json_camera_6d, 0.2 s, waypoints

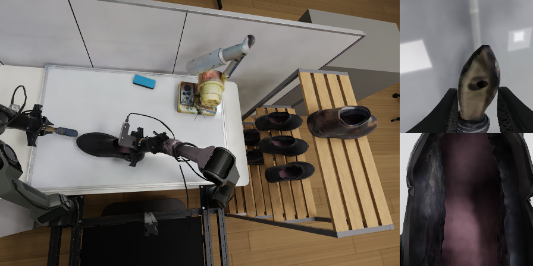R -311 65 939, -71 13 69, 13 -94 30, 75. L -633 -19 909, 6 15 99, 5 -99 15, 26. Camera 1057, 24 -29 -93
{"right": {"position": [-0.311, 0.065, 0.939], "rotation": [-0.691, -0.302, -0.657, 0.126, -0.945, 0.302], "gripper": 0.075}, "left": {"position": [-0.633, -0.019, 0.909], "rotation": [-0.997, -0.036, 0.065, 0.045, -0.987, 0.151], "gripper": 0.026}}

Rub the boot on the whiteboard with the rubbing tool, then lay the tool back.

{"right": {"position": [-0.308, 0.069, 0.940], "rotation": [-0.707, -0.284, -0.648, 0.096, -0.946, 0.310], "gripper": 0.035}, "left": {"position": [-0.603, -0.022, 0.932], "rotation": [-0.988, -0.026, 0.151, 0.040, -0.995, 0.089], "gripper": 0.000}}
